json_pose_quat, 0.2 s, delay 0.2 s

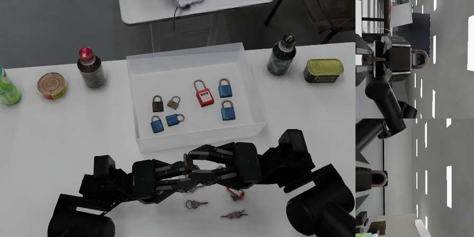R 386 -7 234, 3 96 27, 100 -3 0, 31. L 385 -2 179, -4 -96 26, -100 4 -1, 16. Camera 142 55 870, 48 -5 -88, -11 -99 0
{"right": {"position": [0.386, -0.007, 0.234], "rotation": [0.555, -0.436, -0.421, -0.570], "gripper": 0.031}, "left": {"position": [0.385, -0.002, 0.179], "rotation": [0.572, 0.419, -0.439, 0.552], "gripper": 0.016}}

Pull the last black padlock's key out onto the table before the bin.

{"right": {"position": [0.414, -0.019, 0.220], "rotation": [0.499, -0.522, -0.433, -0.540], "gripper": 0.019}, "left": {"position": [0.384, 0.000, 0.149], "rotation": [0.547, 0.450, -0.462, 0.533], "gripper": 0.002}}
